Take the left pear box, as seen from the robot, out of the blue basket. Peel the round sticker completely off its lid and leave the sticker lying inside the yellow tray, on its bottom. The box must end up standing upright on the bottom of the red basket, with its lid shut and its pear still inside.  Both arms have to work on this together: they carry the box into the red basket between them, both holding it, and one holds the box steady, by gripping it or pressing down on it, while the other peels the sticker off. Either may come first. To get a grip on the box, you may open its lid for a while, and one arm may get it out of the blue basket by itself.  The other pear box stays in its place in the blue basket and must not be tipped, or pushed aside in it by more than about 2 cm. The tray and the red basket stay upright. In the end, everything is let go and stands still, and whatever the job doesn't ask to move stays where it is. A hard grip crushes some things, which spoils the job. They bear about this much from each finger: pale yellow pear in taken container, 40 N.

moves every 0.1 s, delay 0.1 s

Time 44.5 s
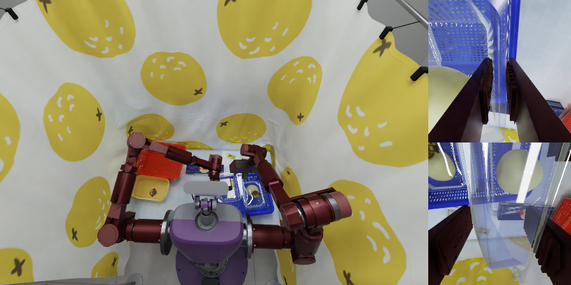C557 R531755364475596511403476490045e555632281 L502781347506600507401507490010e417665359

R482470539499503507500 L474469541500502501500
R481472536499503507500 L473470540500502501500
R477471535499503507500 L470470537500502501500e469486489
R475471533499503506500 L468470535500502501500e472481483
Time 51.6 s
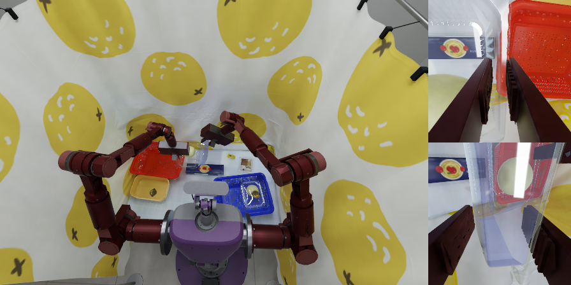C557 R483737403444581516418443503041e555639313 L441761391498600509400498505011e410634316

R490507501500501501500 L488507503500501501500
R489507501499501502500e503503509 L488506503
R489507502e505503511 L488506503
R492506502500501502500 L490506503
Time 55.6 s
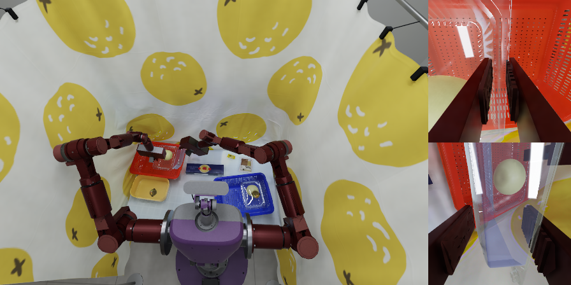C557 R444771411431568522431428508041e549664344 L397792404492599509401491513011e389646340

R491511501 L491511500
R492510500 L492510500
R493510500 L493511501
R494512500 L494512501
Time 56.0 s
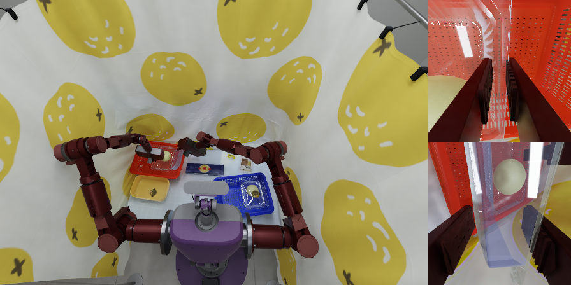C557 R440776412431568522431428508041e545668346 L393797405492599509401491513011e387649343

R493513500 L494513500
R493513500 L493513500
R494513500 L493512500
R494512499 L494512501
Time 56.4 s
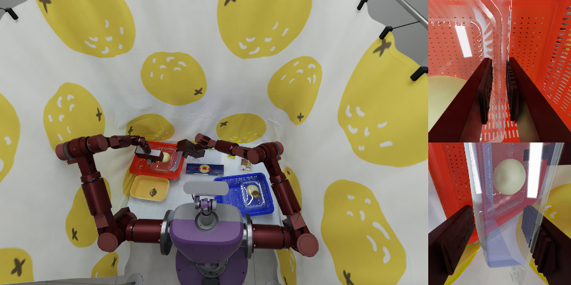C557 R437782412430568522432428508041e543673348 L391803405492599509401491513011e385652346

R494511499 L494512501
R495509500 L495509500
R496509500 L497509500
R498509500 L498509500
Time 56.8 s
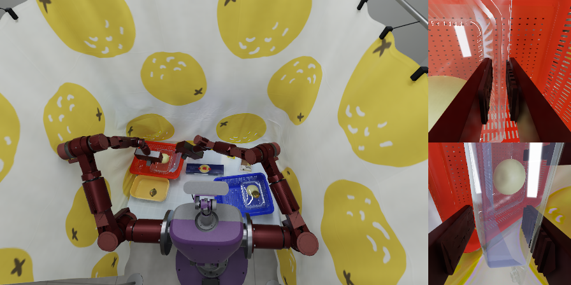C557 R435786412430568522432428509041e542676349 L389807405492599509401491513011e384655349

R499509500 L498509500
R499508500 L498508500
R499507500 L499508500
R499506500 L499507500
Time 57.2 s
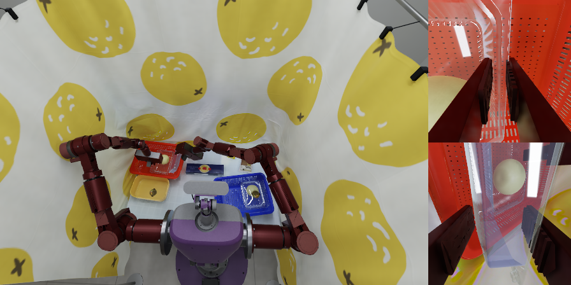C557 R435789412430568522432428509041e542679351 L388810405492599509401491513011e383657351

R499506499 L499506500
R499505500 L499505500
R499505500 L499505500
R499504500 L499504500
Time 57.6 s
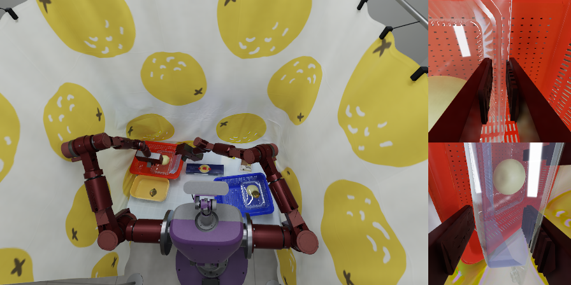C557 R435791412430568522432428509041e541680352 L388812405492599509401491513011e383658352

R499503500 L499504499
R499503500 L499504499
R500503500 L499503500
R500503500 L499503500
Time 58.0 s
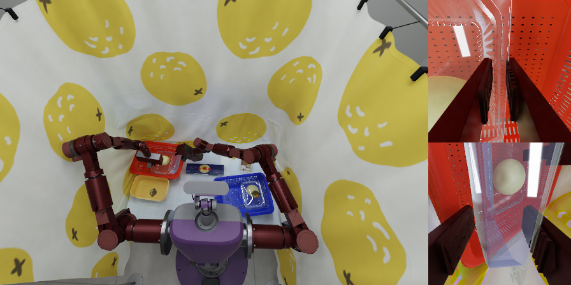C557 R434793412430568522432428509041e541682352 L388814405492599509401491513011e383659353

R499502500 L499503500
R499503499 L500502500
R500503500 L500502500
R500502500 L499503500
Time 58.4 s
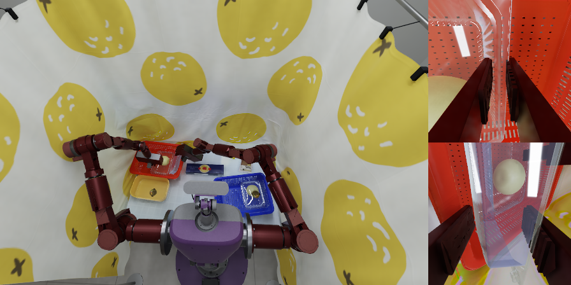C557 R434794412430568522432428509041e541682353 L387815405492599509401491513011e383660354

R500502500 L499503500
R500502500 L500502500
R499502500 L500502500
R499502500 L499503500
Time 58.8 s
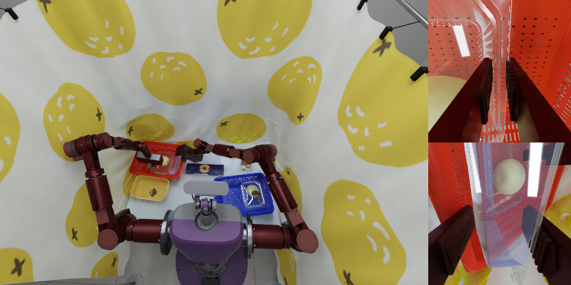C557 R434795412430568522432428509041e541683353 L387816405492599509401491513011e383660354

R500502500 L499503500
R500502500 L499502500
hold
hold
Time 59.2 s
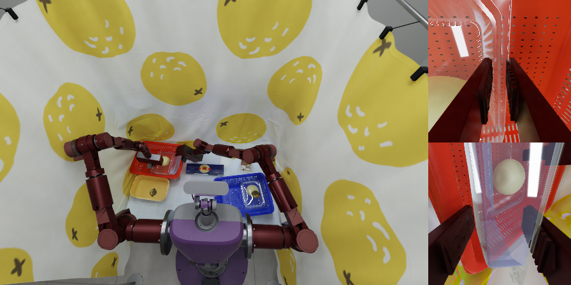C557 R434795412430568522432428508041e541683353 L387817406492599509401491513011e383661355

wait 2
R500500500500500501526 L500500500500500500517
R500500500500500501526 L500500500500500500517
R499499499500500500509 L500500500500500500506
R501502499
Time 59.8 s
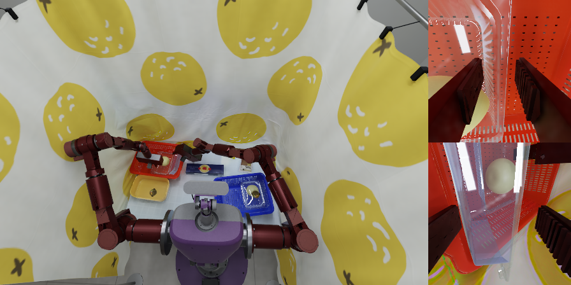C557 R433793412429567523433426510065e542683353 L387817406492599509401491513027e383661355

R501502500
R501502500
R511491497 L500482500
R521480494 L500464500
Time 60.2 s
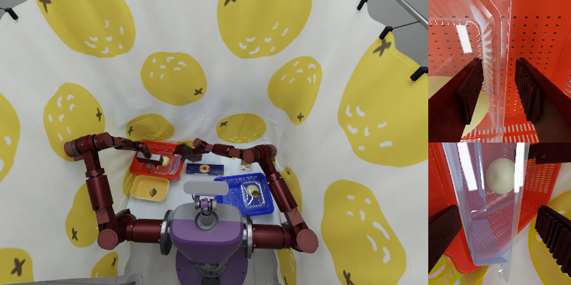C557 R433793412429567523433426510065e543682353 L387816405492599509401491513027e383660353

R532470492 L515458502504500497495
R537464490 L530460501507500495495
R543467492499500494500 L539463500504500497490
R546468498499500488500 L543466500501500499490
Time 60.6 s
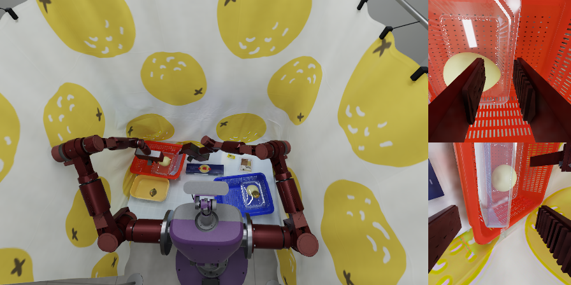C557 R447782407431569522431428510065e552668349 L395800405497599514401495513021e384650343

R546469497500500486500 L544469500500500500491
R546470496500500486500 L544470500500500500492
R545468497500499487500 L545470500501501500494
R547469497500499486500 L546470500501501500495
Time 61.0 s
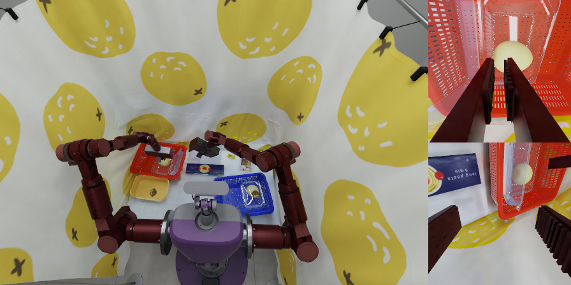C557 R467768405446582520419443512065e547652329 L414787404497599514401496513005e395643336

R546469497500499486500e489483460 L545471500
R545471496499499486500e488488464 L545471499
R526483498500500493500 L530487500
R506496500 L515503500
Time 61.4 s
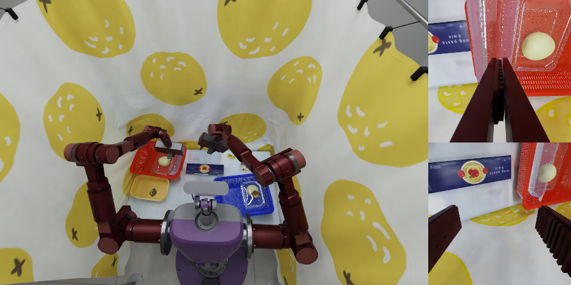C557 R485757403463591518409460512065e543645315 L433775403498599515401496513000e406639329

L510509500
L511509500
Re495502498 L508506500
Re495502497 L508506500
